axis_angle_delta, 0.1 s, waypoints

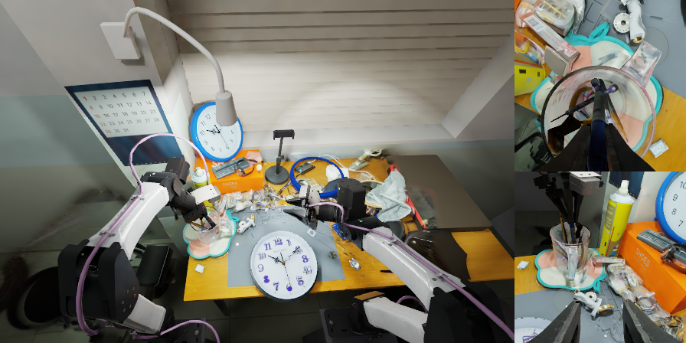R 286 -94 232, 36 90 -26, 93 -33 15, 27. L 323 187 160, 17 -33 -93, -88 -47 1, 9. Camera -66 27 822, 65 -4 -76, -6 -100 0

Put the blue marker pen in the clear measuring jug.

right position: 0.0 0.0 -0.1; rotation: -0.34 -0.27 0.90 0.5; gripper: 2.8
left position: 0.0 0.0 -0.1; rotation: -0.74 -0.60 -0.30 0.3; gripper: 2.8
